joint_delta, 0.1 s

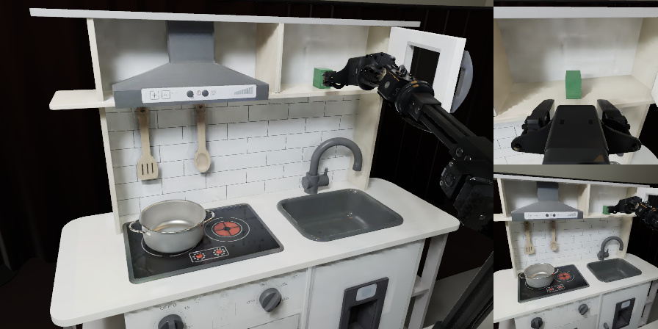R joints -20 -15 3 18 23 -18, 362 -111 288, 96 -22 -16, -22 -98 0, 51. Camera -188 335 385, 84 -39 -37, -41 -91 3

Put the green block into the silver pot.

R510523483498488496501
